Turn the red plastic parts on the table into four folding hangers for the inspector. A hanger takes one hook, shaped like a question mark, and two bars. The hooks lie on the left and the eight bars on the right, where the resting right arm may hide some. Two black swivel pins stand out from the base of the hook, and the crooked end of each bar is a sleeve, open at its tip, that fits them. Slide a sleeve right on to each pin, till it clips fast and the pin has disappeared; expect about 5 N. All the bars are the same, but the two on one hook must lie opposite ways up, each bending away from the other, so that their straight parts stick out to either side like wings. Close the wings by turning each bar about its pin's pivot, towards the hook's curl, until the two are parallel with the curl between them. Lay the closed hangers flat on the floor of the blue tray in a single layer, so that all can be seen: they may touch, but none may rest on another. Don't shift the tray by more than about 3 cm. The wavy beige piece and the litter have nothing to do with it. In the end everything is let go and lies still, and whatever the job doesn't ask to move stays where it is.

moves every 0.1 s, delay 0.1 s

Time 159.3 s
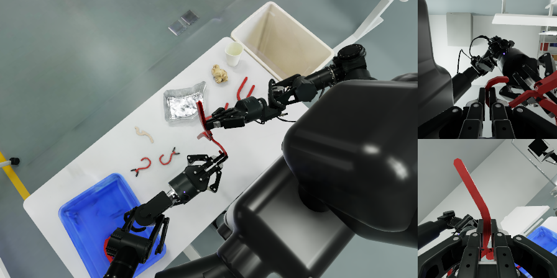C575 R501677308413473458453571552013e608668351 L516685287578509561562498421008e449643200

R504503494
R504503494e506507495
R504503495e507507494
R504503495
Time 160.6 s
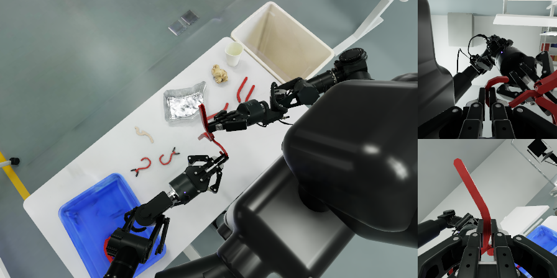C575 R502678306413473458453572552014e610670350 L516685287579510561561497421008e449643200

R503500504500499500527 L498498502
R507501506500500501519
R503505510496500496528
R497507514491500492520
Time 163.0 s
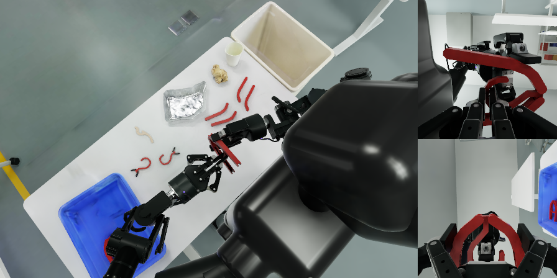C575 R504682293407493463496599491086e618680339 L516685288578509562562498422008e449643200

R507500491
R504500495
R503500496500500499492
R504500496500500499492
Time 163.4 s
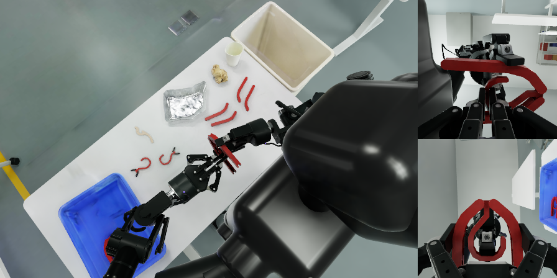C575 R506682290407493463497599490085e619681338 L516685288578509562562498422008e449643200

R505500495500500500495
R504500495
R503500496
R502500497500500500489
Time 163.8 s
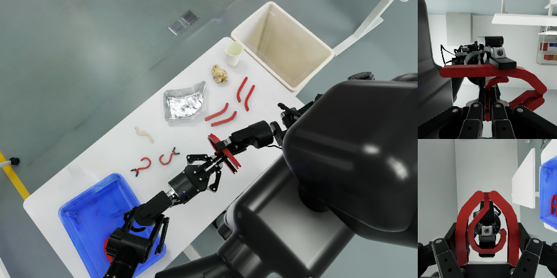C575 R508682288407493463497599490080e620681337 L516685288578509562562498422008e449643200

R502501498501500500489
R501501499501500500493
hold
hold
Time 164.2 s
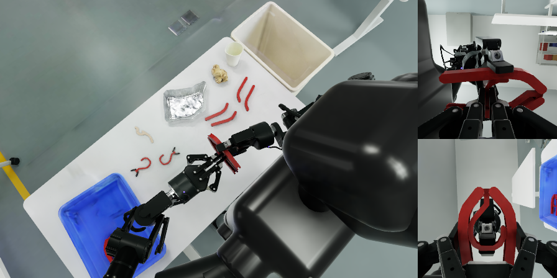C575 R508682288407493463497599490073e621681337 L516685288578509562562498422008e449643200

hold
R501500500500500500514
R501500501500500500514
R508501506500500500510 L493500494
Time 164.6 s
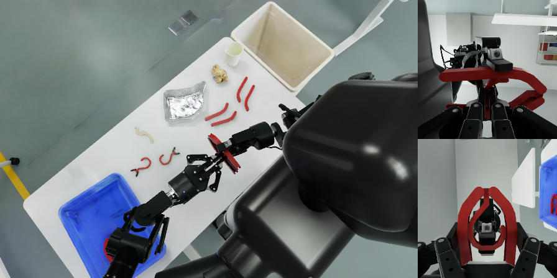C575 R508682288407493463497599490084e622680337 L516685288578509562562498422008e449642199

R515501512 L485499488
R518506516503500500500 L482502489497499503494
R518509517506499500500 L485504491495498507494
R514514517511497501500 L483507489493498510494
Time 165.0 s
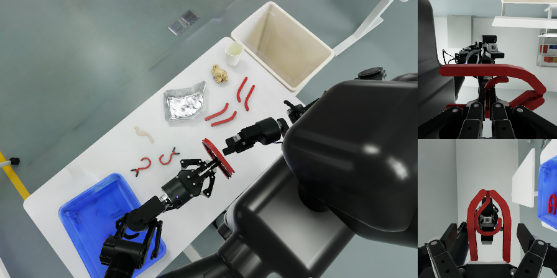C575 R515683293408493461496600493086e627674339 L510685283577515562562498422008e451638196

R510517517514496502500 L480511487491498513494
R508518518516495502460 L478514486492498513494
R507517517517494502460 L478514486493499512494
R505516516517494502460 L478515486493499511494
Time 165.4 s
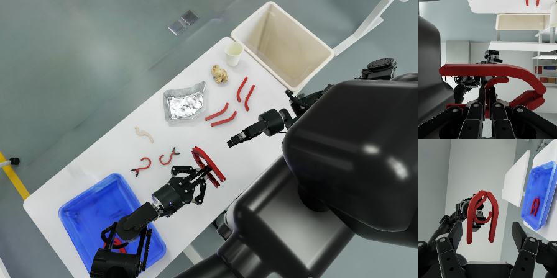C575 R519691299412500453492599515055e629668342 L501691277572535560564499423008e454631191

R505516516516495502470 L479516486493499510494
R504515516516494502482 L478513489495500510494
R504516515516494501493 L477511491496501510494
R503515516517494501500 L477510492497501510494
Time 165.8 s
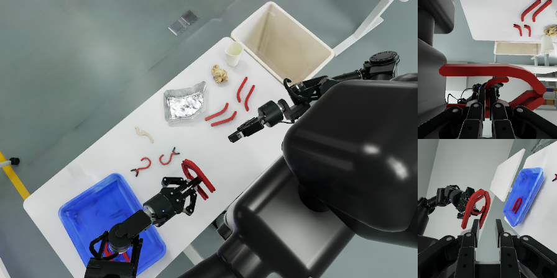C575 R522697304416509447488593534026e628665344 L494698270567549556565497424008e455625190

R504515515516493501500 L478510493498501510494
R503515515516493501500e496498504 L480514490497501509494
R503516515516493500500e496498503 L480516488496500508494
R502514515515493501500 L480516488495500507494
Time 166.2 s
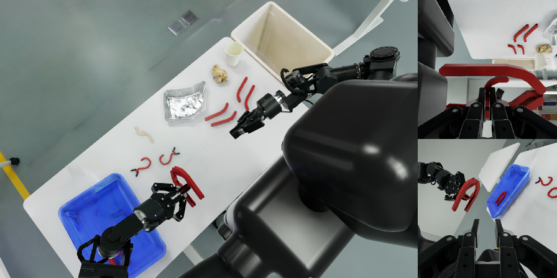C575 R524705310422523442483582555026e626663347 L485704265561560552564501424008e456621191

R502514515516493501500 L480518486495500506494
R502515515516493500500 L480516489496501507494
R502515515515493499500 L481518486495500507494
R502516516515492499500 L482519485495500506494
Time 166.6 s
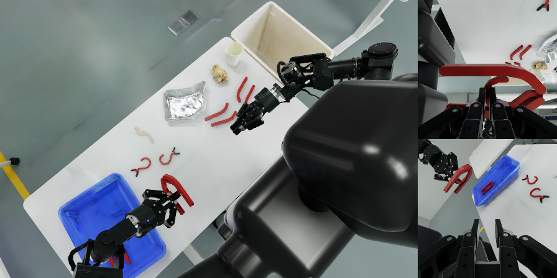C575 R525712317429539441475565572026e623661349 L476712259554570547564502423008e456620192

R502515516515492499500 L481519485495500506494e497497508
R501515516515492498500 L482519485495500506494e496496511
R501516516515492498500 L481516490496501507494
R501516516515491499500e485489510 L481517488496501506494
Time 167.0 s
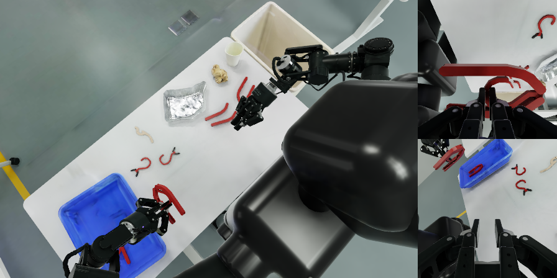C575 R527720324438554443468548581026e618659352 L467719252547578542564503423008e455619195

R501516516514491498500e484488510 L482519486495501505494
R500515519515491498500 L483520485495501505494
R499515518515491498500 L484520485495501506494
R500516517514490497500 L484520484495501506494e494499516
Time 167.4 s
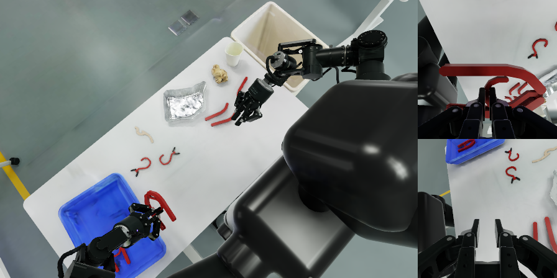C575 R528727331447567448459534585026e613656355 L460726248541583537563503422008e453620198

R500517517513490497500e479490508 L483520484495501505494e494500519
R499517518513490497500e478488508 L482518489496502506494
R498516520514490497500 L484520486495501506494
R498515519513490497500 L485521483494501506494
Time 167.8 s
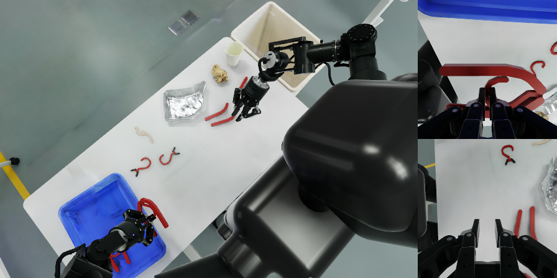C575 R529735340460581457447518583026e604653357 L452734241533589530562504421008e451621204

R499516517511489497500 L484521484494501506494e494506517
R498516518511489497500e471488504 L484521484495501506494e494507519
R498516519511489496500 L485520487495502506494
R497515519511488496500 L486521485494502506494
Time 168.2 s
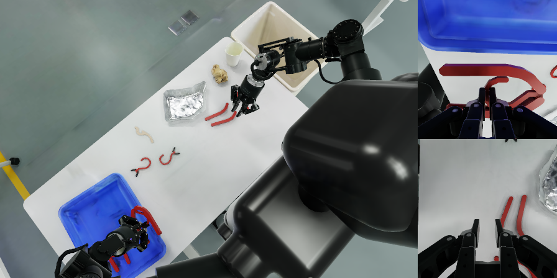C575 R530743348471590466435508576026e594650358 L444742235525594523560504420008e449624209

R497516518510487496500 L485522484494501506494
R497516518509487497500 L486523484495501506494
R497516519509487497500 L486523484495502506494
R498517518509486496500 L487523483494502506494e496515523
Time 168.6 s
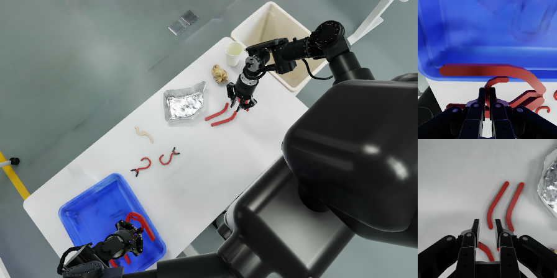C575 R530749355481594473424503565026e584649358 L438750229517597517559504419008e448629214

R497516518508485496500 L487523484494501506494e497516526
R496514516507485497500 L489523490494503506494
R496512514506486497500 L489525488494503506494
R497511512505486498500 L491525487495502506494
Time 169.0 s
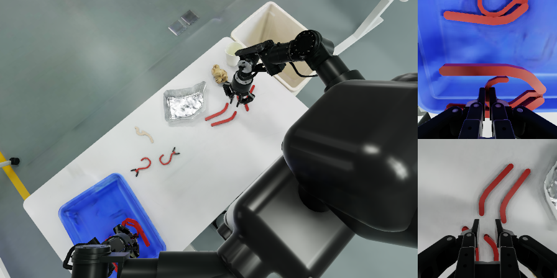C575 R530757363493598482411502546026e571651353 L431759223506600508556503418008e447636222

R496510511504486498500 L492525487495501506494e501523520
R498510509502487498500e479510486 L496523490496501504494e503523522
R497508507502487499500 L499520497497503502494
R498505503502492500500 L501512498
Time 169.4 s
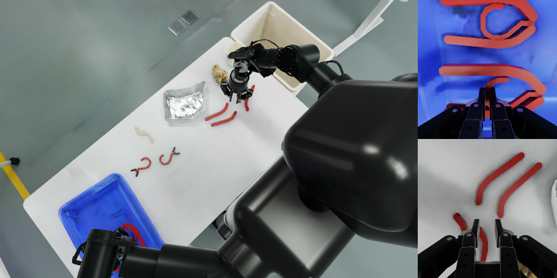C575 R529760367497599485405502530026e564654349 L428767220499600503555503417008e447644227

R499505502501492500500 L501511497498500501494
R499505504500490500500 L500512499
R499504503500492500500 L501510499e503512510
R499503501500492500500 L501508498e503511510
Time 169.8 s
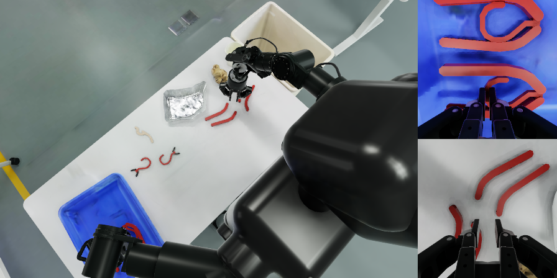C575 R529762369499599486401502516026e561658346 L427772219498600501556502417008e448649230

R500503501500491500500 L502508502
R500503501499492500500 L501508500
R499502500499495500500 L501506499
R498501500500496501500 L502505499
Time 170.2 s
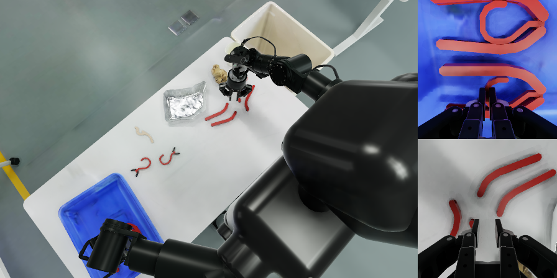C575 R529763370501599486400502505026e560661344 L427774219498600501555502416008e449652231

R499500499499495501500 L502506499
R500500499499495501500 L501507499
R500501500500497500500 L502505499
L502502499
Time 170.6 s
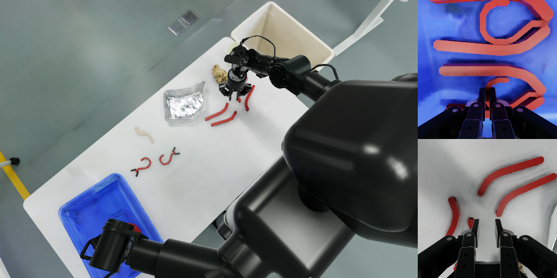C575 R529763370501599486400501499026e560662344 L427776219498600501555502416008e449654231

R499500498
R499500498
hold
hold
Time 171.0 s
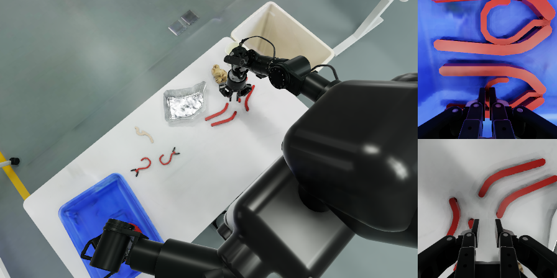C575 R529763370501599486400501499026e560662343 L428776219498600501555502416008e449654231

hold
hold
R507504499 L500500500500500500514
R514507499 L500499500500500500513
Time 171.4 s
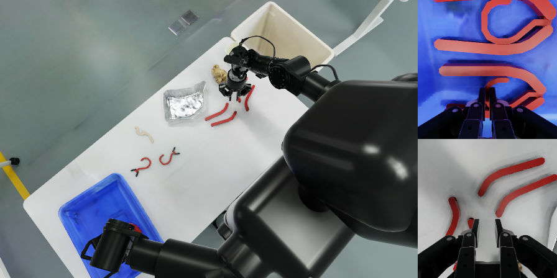C575 R529764369500599485400500499026e561661344 L428776219498600501555502416010e449654231

R522509501 L500490500500500500509
R523509502 L499481501
R522509502 L497477505500493501500
R520509502 L497476509499487501500
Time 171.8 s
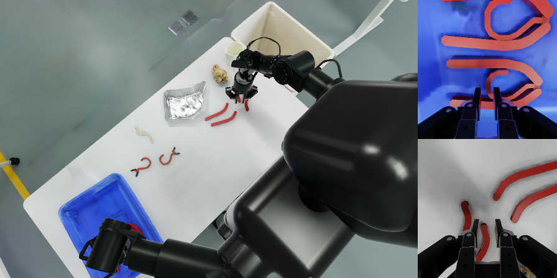C575 R536767369501599485400500499026e563660346 L429772219499600500557501418019e448650232

R518510501 L498477515499484500500
R516510500 L498478521499484500500
R512510501 L499480523499485501500
R509510501 L499483525500485501500
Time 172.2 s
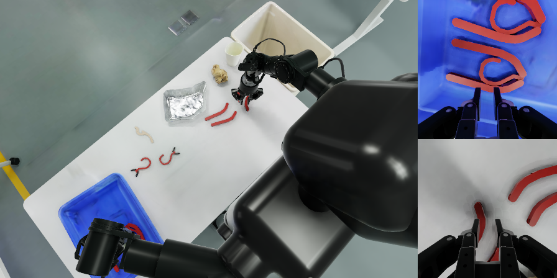C575 R543771369501599485400501499026e565662347 L430762225499600497576499435019e448640233

R505510501 L501486526500485500500
R502510500 L501487525500486501500
R501509499 L502490527500487501500
R500508499 L502492528500488500500
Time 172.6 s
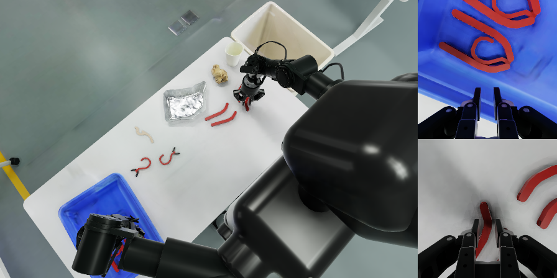C575 R544775369501599486400501499026e566666346 L432758235500600497589499454019e448635235

R500505499499500500474 L502494527500488500500
R500503499499500500474 L502495527500488501500
R500501500500500500487 L503497527500489501500
R500501500500500501487 L502498528501489501500
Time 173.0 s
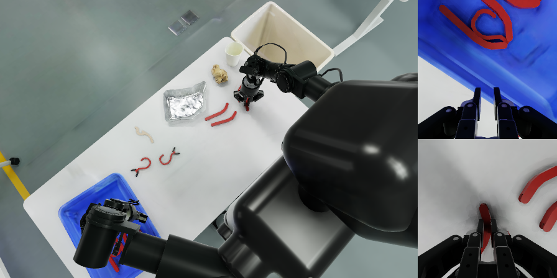C575 R545776369501599485400501499013e567669344 L434756245500600497595499469019e449634239

R499501500500500501487 L502499527500489501500
L502501526500489501500
L503503527501490501500
L503505525500490500500
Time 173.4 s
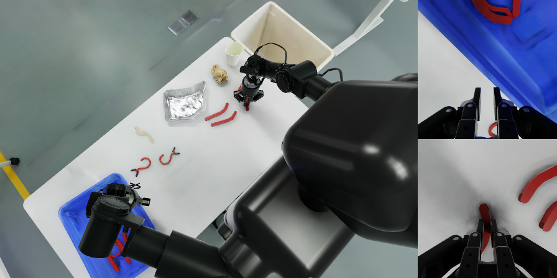C575 R544776369501599485400501499013e567669344 L436756257500600499599500486019e451635243

L504506525500489500500
L504507525500489501500
L504508524500490501500
L504509525500490500500
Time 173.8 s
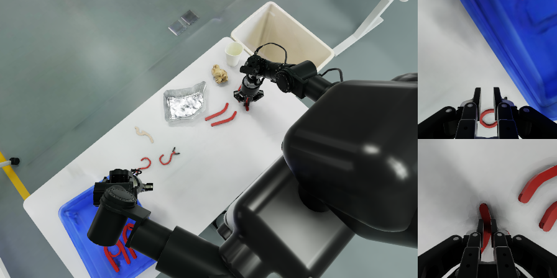C575 R544776369501599485400501499013e567669344 L438758269499600500600501503019e453640248

L505511524500489500500
L505512523500489500500
L505512521500489500500
L504513521500489501500
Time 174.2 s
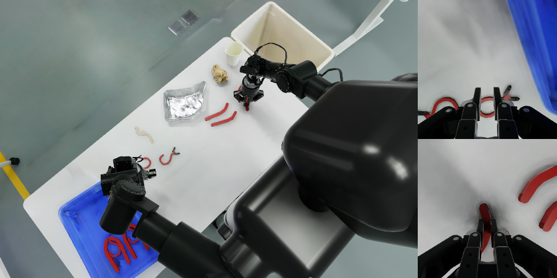C575 R544776369501599485400501499013e567669344 L440762279499600501598500520019e456647252

L505513518500489500500
L505512515501490500500
L503507507500495500500
L503506505499495500500
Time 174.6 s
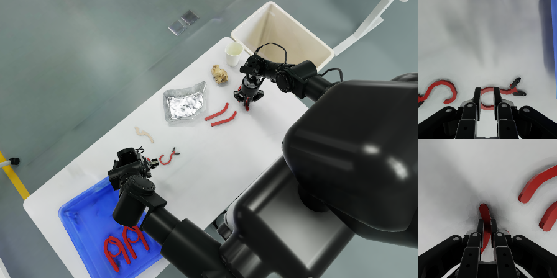C575 R544776369501599485400501499013e567669344 L442767287499600502594501535019e460654256

L502506508500493500500
L502506506500495500500
L502505504500495500500
L502505504500495500500
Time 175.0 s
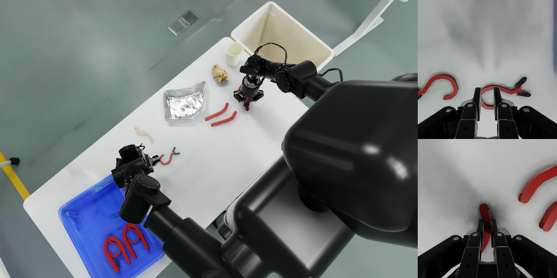C575 R544776369501599485400501499013e567669344 L443768291498600503590500543019e462658257

L501505504500495500500
L501503502500497500500
L501503502500496500500
L501503503500493500500
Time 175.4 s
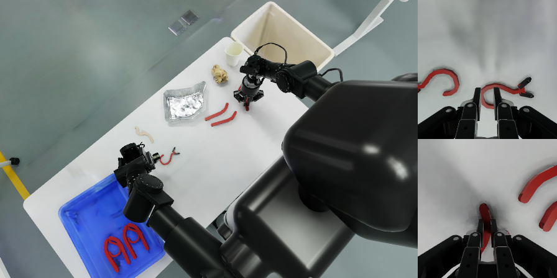C575 R544776369501599485400501499013e567669344 L443770293498600503588500548019e463660257

L501504502500493500500
L501503501500493500500
L501502500500492500500
L501501500500496500500
